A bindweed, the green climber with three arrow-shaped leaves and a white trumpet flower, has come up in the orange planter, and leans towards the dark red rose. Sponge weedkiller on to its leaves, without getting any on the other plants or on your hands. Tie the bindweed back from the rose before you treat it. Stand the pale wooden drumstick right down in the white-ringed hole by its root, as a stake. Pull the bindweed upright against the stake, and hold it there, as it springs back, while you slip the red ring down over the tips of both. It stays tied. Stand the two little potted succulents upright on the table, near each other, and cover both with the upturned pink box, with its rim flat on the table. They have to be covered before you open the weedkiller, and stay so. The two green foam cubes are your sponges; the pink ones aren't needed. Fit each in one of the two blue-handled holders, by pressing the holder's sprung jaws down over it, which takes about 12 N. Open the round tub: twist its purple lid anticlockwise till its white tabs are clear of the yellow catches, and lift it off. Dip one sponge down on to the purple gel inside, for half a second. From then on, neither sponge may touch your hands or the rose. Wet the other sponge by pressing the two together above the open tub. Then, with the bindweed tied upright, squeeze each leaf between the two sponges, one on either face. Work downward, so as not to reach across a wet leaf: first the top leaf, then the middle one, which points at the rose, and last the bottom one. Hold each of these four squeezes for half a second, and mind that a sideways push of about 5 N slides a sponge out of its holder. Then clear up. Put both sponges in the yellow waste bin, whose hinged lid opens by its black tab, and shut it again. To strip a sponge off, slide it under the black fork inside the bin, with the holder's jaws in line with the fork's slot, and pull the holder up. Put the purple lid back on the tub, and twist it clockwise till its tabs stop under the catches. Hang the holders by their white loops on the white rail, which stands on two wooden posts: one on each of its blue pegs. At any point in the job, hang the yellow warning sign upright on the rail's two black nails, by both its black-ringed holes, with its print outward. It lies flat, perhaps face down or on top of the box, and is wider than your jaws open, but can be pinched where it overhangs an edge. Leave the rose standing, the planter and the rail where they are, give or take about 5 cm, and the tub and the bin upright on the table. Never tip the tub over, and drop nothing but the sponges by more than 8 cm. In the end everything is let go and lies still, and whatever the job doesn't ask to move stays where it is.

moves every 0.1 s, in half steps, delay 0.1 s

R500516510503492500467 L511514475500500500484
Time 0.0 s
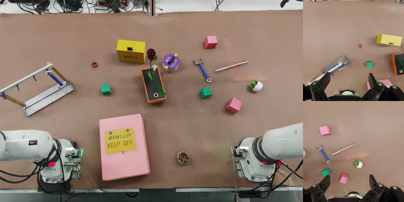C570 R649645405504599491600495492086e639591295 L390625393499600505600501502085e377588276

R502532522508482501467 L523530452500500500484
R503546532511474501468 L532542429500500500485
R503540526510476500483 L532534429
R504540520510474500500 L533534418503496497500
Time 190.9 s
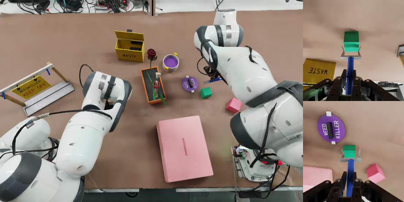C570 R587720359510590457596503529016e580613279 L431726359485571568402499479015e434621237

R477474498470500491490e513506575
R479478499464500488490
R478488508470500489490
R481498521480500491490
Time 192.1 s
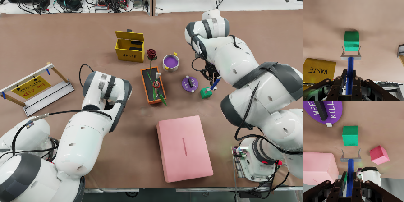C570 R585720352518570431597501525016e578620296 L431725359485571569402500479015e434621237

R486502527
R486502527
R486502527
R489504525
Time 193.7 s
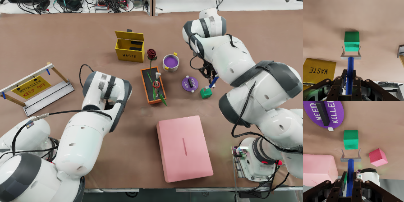C570 R584721356519570431596500527016e578622298 L431726359485572568402500479015e434621237

R500532500503506503490 L495526504
R498526501504504505490 L495518507
R497518500504504505490 L494518505500498500490
R494514499504502505490 L494522502
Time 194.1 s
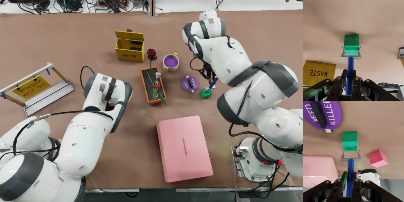C570 R585724356519569431597499526016e577624299 L431728358485572568402499480015e435622237

R493512501505502506490 L493532495496498501490
R493512501505502506490 L491538489
R494512499505502506490 L491542489496498501490
R494510499504502505490 L494542492
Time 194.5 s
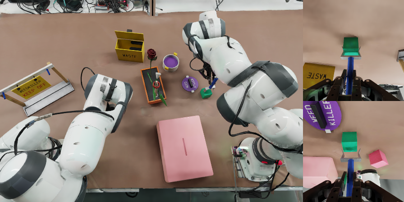C570 R585724356519570431597499526016e577624299 L431731357485573567402499479015e436623238

R494510499504502505490 L494542492
R494510499504502505490 L491542492496498501490
R494510499504502505490 L491542492
R494510499504502505490 L492542491
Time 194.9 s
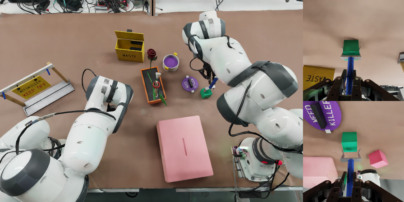C570 R585724356519570431597499526016e577624299 L431734357484573567402498479015e437623238

R496510498504502505490 L492540491
R496508495 L492538491
R498504494 L494532492
R498500494 L492528491
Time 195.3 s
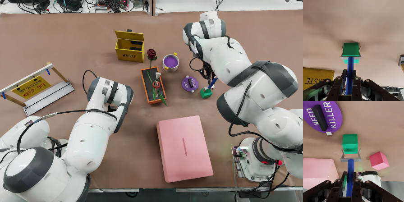C570 R584725356518571432597500525016e577624299 L431736357484573567402498479015e437624239

R498500494 L492528491
R498500494 L492528491
R498498494 L492528491
R499498496 L492528491
R499498496 L492528491
R500496497 L492528491
R500496497 L492528491
R499496498 L492528491
R499496498 L492528491
R499496498 L492528491
R499496498 L492528491
R500496497 L492528491
R500496497 L492528491
R500496497 L492528491
R500494497 L492528491
R499494498 L492528491
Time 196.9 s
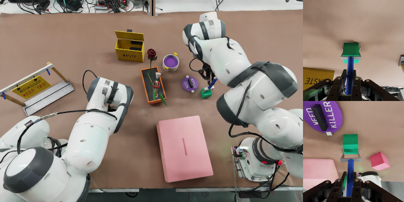C570 R584726356518571432597500525016e577624298 L431736357484573567402498479015e437624239

R499494498 L492528491
R499496498 L492528491
R499496498 L492528491
R499496498 L492528491
R499496498 L492528491
R500496497 L492528491
R500496497 L492528491
R500496497 L492528491
L492528491
L492528491
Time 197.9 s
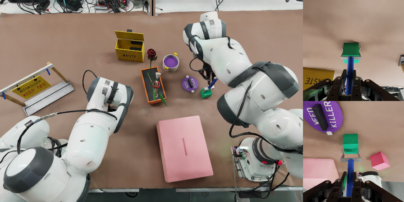C570 R584726356517571432597500525016e577624298 L431736357484573567402498479015e437624239

L492528491
L492528491
L492528491
L492528491
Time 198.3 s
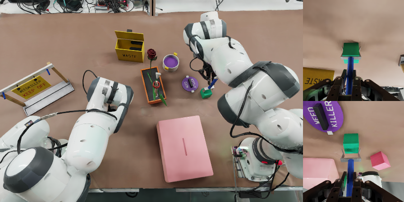C570 R584725356517571432597501525016e577623298 L431736357484573567402498479015e437624239

L492528491
R500510500 L492528491
R500520500 L492528491
R500526500 L492528491
R500530500 L492528491
R498526501 L492528491
R500520503 L492528491
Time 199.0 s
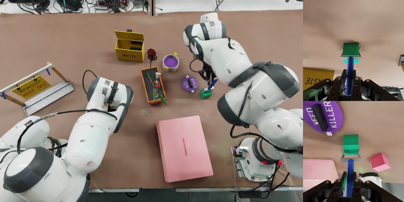C570 R584727355517572432597501525016e577623298 L431736357484573567402498479015e437624239

R499522506 L492528491
R501526507 L492528491
R502538509502500499490 L492528491
R503548510 L492528491
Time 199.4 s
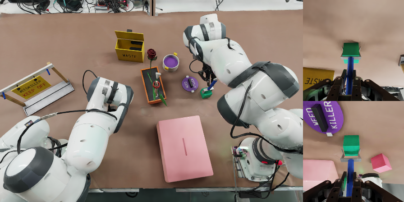C570 R584729355517572433597501525016e577623298 L431736357484573567402498479015e437624239

R505554512 L492528491
R506554511 L492528491
R507552512 L492528491
R506544513 L492528491
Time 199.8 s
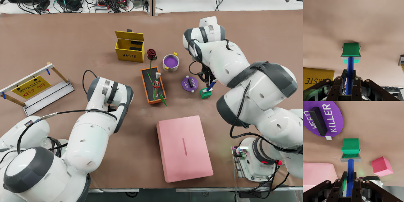C570 R584732355516573433597501525016e577624298 L431736357484573567402498479015e437624239

R506546513502500496490 L492528491
R506550513 L492528491
R506554513 L492528491
R506556513 L492528491
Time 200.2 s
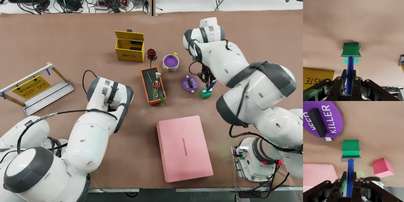C570 R584734355516573433597502525016e576625299 L431736357484573567402498479015e437624239

R506554513 L492528491
R507548512 L492528491
R507540512 L492528491
R507536512 L492528491
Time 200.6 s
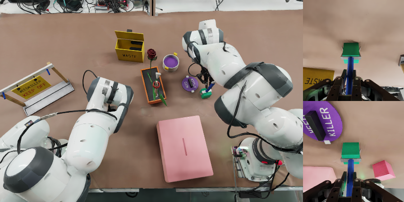C570 R584737355516573434597501525016e575626299 L431736357484573567402498479015e437624239

R507534512 L492528491
R507534512 L492528491
R507534512 L492528491
R507534512 L492528491
R507534512 L492528491
R502502506496498498490 L492528491
R500470500493500498490 L492528491
R491430505493506498490 L492528491
R483392511493514498490 L492528491
R460376533496530498490 L492528491
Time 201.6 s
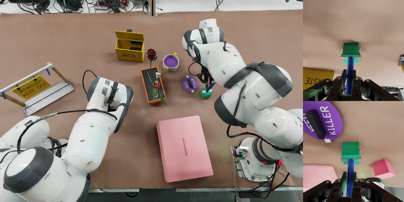C570 R584734355515572433597502523016e576626299 L431736357484573567402498479015e437624239

R439374548497544497490e548462536 L492528491
R426396558497548497490e546474550 L492528491
R426416564496546498490 L492528491
R433434563494542499490 L492528491
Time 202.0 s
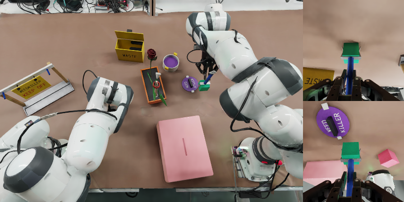C570 R576719362503573432600501506016e580622302 L431736357484573567402498479015e437624239

R433448563493540498490 L492528491
R431458564492538496490 L492528491
R430462566493536495490 L492528491
R431470570492536494490 L492528491
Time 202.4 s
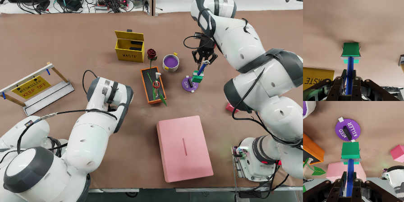C570 R566712372486573433599504485016e584622309 L431736357484573567402498479015e437624239

R432480572491534492490 L492528491
R436488571491534492490 L492528491
R439498574491532489490 L492528491
R439504574491534489490 L492528491
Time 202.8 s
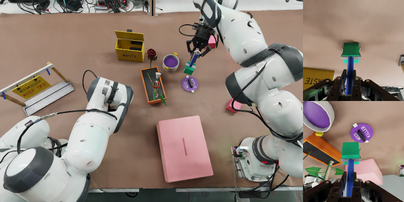C570 R555707382472573437594506465016e587624315 L431736357484573567402498479015e437624239

R444506567492532491490 L492528491
R442510568492534491490 L492528491
R441514572494536492490e517542548 L492528491
R449516563494532492490e516536541 L492528491
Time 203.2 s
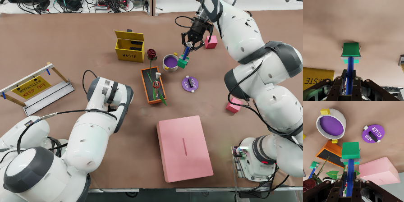C570 R546706393461572442586505449016e589629320 L431736357484573567402498479015e437624239

R450520562492536494490 L492528491
R452522558492538494490 L492528491
R461522547493532495490 L492528491
R468530540493534495490 L492528491
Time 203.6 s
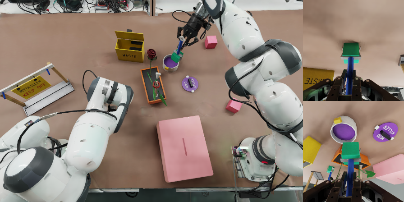C570 R539707402451572450574504433016e590631323 L431736357484573567402498479015e437624239

R470532533493534495490 L492528491
R476532525493532495490 L492528491
R485536510493526495490 L492528491
R489536499493520495490 L492528491
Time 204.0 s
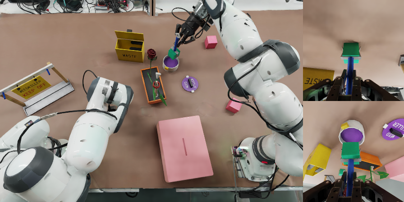C570 R535710408445572459563504422016e590631323 L431736357484573567402498479015e437624239

R492534494493516498490 L492528491
R494530492493514498490 L492528491
R496526493493514498490 L492528491
R496524493495514497490 L492528491
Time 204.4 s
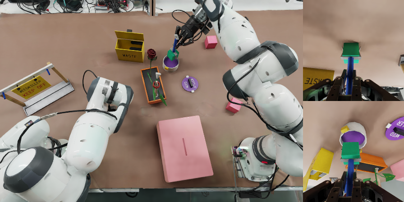C570 R534714409442572462557503418016e588631322 L431736357484573567402498479015e437624239

R496522493495512497490 L492528491
R495516491495508497490 L492528491
R494508489494506499490 L492528491
R495502491494504499490 L492528491
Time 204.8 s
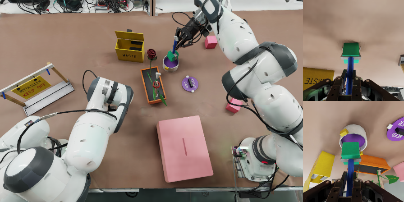C570 R534717409441572465554503416016e587631321 L431736357484573567402498479015e437624239

R495502491494504499490 L492528491
R498500491496504498490 L492528491
R498500491496504498490 L492528491
R497500490496504498490 L492528491
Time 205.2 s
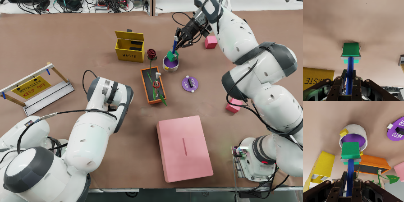C570 R534717409440572465553503415016e587631321 L431736357484573567402498479015e437624239

R495500491494502499490 L492528491
R494500489494502499490 L492528491
R494500489494502499490 L492528491
R495500491494502499490 L492528491
R495500491494502499490 L492528491
R497500490494502499490 L492528491
R497500490494502499490 L492528491
R497500490494502499490 L492528491
R497500490494502499490 L492528491
R497500490494502499490 L492528491
R495500491494502499490 L492528491
R495498491 L492528491
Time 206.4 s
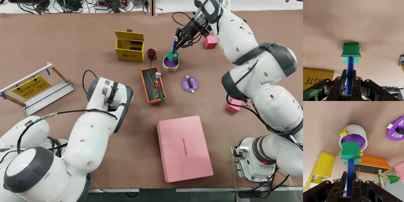C570 R534717409440572465552502415016e587631321 L431736357484573567402498479015e437624239

R496498493 L492528491
R499498493 L492528491
R501498494 L492528491
R501498494 L492528491
R501498494 L492528491
R501498494 L492528491
R501504494 L492528491
R498510494 L492528491
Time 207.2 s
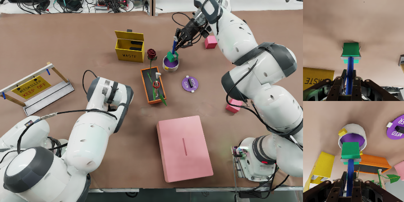C570 R534717409440572465552501415016e587631320 L431736357484573567402498479015e437624239

R499512496 L492528491
R497516497 L492528491
R497520497 L492528491
R497520500 L492528491
